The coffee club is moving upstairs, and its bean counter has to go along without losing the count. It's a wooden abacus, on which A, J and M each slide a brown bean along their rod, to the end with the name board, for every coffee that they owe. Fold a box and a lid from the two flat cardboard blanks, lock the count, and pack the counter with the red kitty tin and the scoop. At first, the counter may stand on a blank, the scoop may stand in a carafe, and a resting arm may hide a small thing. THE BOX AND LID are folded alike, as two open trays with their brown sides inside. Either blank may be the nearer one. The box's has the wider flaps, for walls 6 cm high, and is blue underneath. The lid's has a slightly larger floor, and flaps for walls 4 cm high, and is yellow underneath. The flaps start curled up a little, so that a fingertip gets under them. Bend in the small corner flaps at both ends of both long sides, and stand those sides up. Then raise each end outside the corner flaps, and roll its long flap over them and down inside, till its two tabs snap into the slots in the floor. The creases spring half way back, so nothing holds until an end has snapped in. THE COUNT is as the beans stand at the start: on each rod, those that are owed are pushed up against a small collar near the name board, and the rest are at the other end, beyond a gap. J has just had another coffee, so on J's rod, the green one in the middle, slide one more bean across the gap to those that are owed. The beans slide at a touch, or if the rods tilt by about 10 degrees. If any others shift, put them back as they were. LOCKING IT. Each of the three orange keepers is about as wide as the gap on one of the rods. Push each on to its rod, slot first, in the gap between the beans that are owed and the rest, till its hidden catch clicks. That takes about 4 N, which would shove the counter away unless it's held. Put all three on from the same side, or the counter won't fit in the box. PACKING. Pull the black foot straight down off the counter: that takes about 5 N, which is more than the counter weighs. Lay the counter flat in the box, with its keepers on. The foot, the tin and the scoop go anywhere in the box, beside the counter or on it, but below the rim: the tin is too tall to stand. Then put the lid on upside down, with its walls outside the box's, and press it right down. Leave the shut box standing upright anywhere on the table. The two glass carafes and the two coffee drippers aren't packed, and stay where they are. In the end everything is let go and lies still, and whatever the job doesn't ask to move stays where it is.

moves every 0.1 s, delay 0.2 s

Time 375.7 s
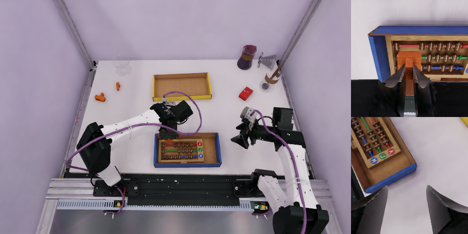C560 R559700347422548540548504588058 L490718350497593536600502502010

L499501499
L499509499
L499517499498500500492
L500522499
L504521501
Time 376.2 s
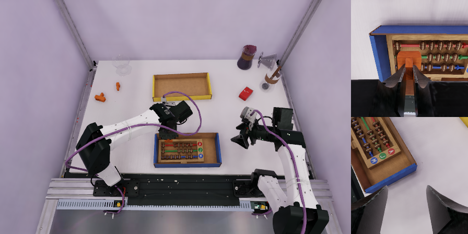C560 R559700347422548540548504588058 L488720349496594535600504501010

L507518504
L508513504
L508512504499500497492
L507512503
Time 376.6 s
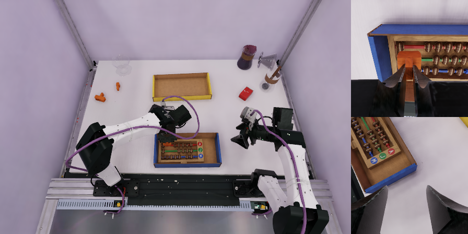C560 R559700347422548540548504588058 L487724348495594535600505501010

L506515502497500499492
L506516501497500499492
L506517501497500499492
L505516501497501499492
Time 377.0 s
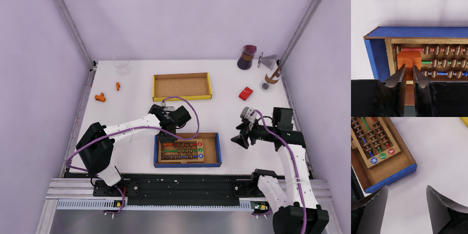C560 R559700347422548540548504588058 L488726348496594535600504502010

L505513501497500499492
L505511501497500499492
L506510500497501499492
L505509500496501499492
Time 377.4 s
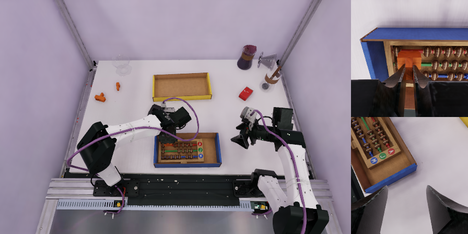C560 R559700347422548540548504588058 L488727349496593535600503502010

L504510500496501499492
L504510500496501499492
L504509499496501500492
L504509499496501500492
L504509499496501500492
L504509500496501500492
L504508500497501500492
L504508500497501499492
L504508500497501499492
L504508500497501499492
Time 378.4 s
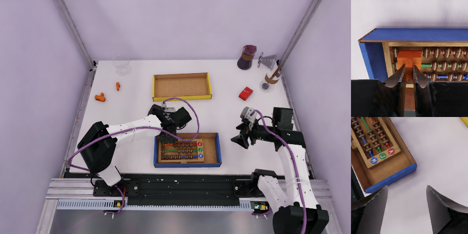C560 R559700347422548540548504588058 L489728349496594535600503501010

L504508499497501499492
L504508499497501499492
L504508499497501499492
L504507500497501499492
L504507500497501499492
L504507500497501500492
L503507500497501500492
L503506500497500500492
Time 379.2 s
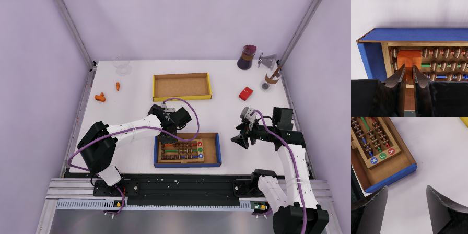C560 R559700347422548540548504588058 L489728349497594535600503501010

L503505500
L503505500
L503505500
L504504501
L505504502
L505505504
L505505507
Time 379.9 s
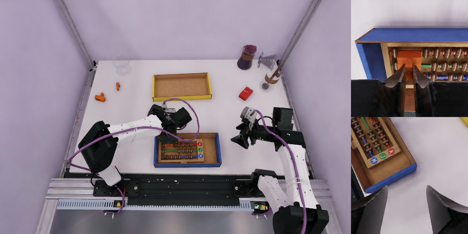C560 R559700347422548540548504588058 L489729348496594534600503501010

L504504507
L503502506
L502501503
L501502500
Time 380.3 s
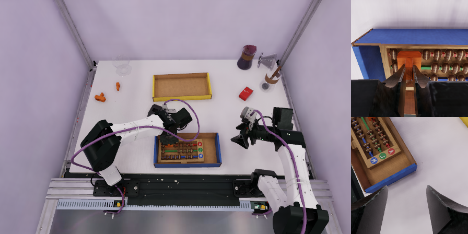C560 R559700347422548540548504588058 L489731349496594533600504502010

L501502498
L502503497
L504502498
L505501499
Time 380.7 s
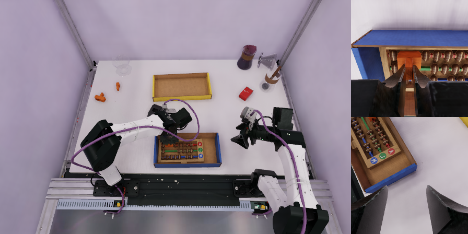C560 R559700347422548540548504588058 L489731348496594533600504502010

L505501501
L506502502
L506502504
L505503505
L504502506
L503501505
L503504503
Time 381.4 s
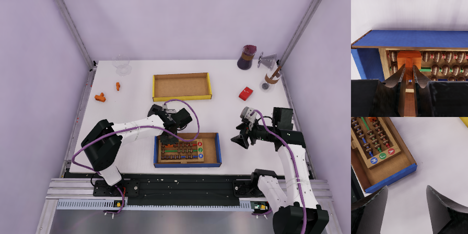C560 R559700347422548540548504588058 L489732349496594533600504502010

L503507500
L502511500
L501516500
L501519501
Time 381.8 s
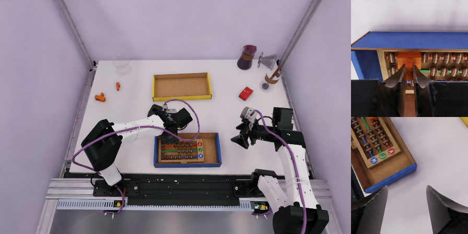C560 R559700347422548540548504588058 L490732349497594533600503502010

L501521501
L501516502
L501514502
L501513502
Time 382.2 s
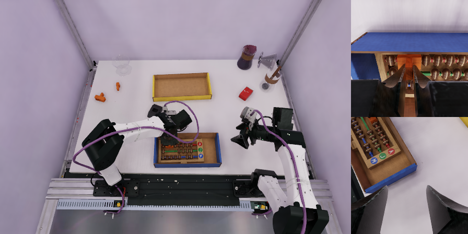C560 R559700347422548540548504588058 L490735349497594533600503502010

L501513502
L501513502
L500506501
L498498501
L498498501
L499498501
L499498501
L498498501
L499498501
L499498501
L499498501
L499498501
L499498501
L499498501
L499498501
L499498501
L499498501
L499498501
hold
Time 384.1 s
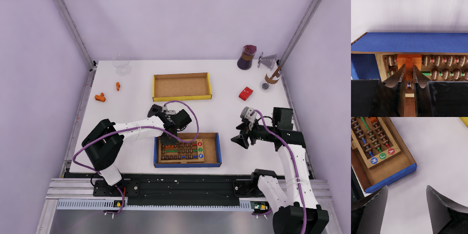C560 R559700347422548540548504588058 L489735349497595532600502502010

L501498501
L502498501
L502498501
L502499501
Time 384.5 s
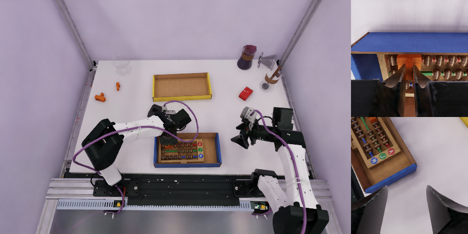C560 R559700347422548540548504588058 L489734349496595532600503501010

L502499501
L502499501
L502499501
L502499501
L502499501
L502499501
L502499501502500499514
L502499501502500499505
L502499501
L501499502501500499495
L501499502
L501499502
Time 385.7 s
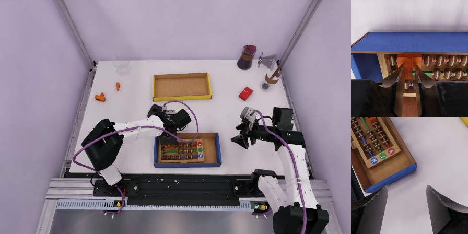C560 R559700347422548540548504588058 L489734349496595532600503501015

L502499501
L502499501501500499512
L502499501501500499512
L502499501501500499510
L502499501
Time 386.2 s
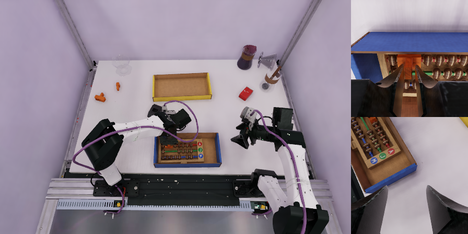C560 R559700347422548540548504588058 L489734349496595532600503501021

hold
hold
L501483501
L500467501
L497455503
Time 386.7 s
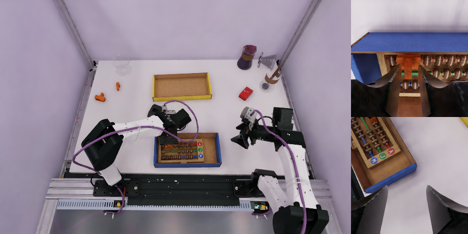C560 R559700347422548540548504588058 L489734349497595532600502501026

L491452503
L476468508501500504500
L463483516503499507500
L458495520504499507500
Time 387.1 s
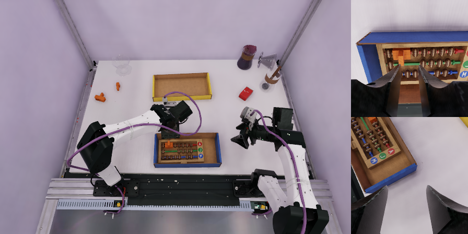C560 R559700347422548540548504588058 L492718352503593537600496501026

L458500525506500507507
L458504526506501507507
L460506531507501506506
L470506525506502505500
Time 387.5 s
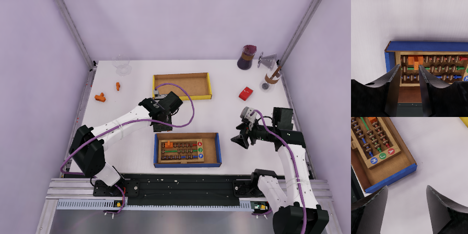C560 R559700347422548540548504588058 L481714360500590543600498504032

L472506526507502505500
L472505527508503504500
L466505533509501504500
L472505527507501503500
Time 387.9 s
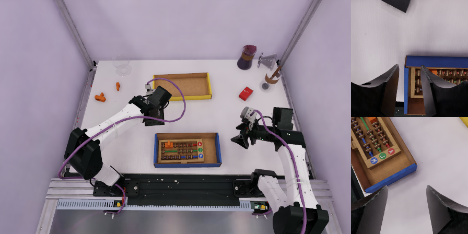C560 R559700347422548540548504588058 L473714368498587549600500504033

L474505528508501503505
L475506529508502503505
L468507533509502503500
L475506527507502502500
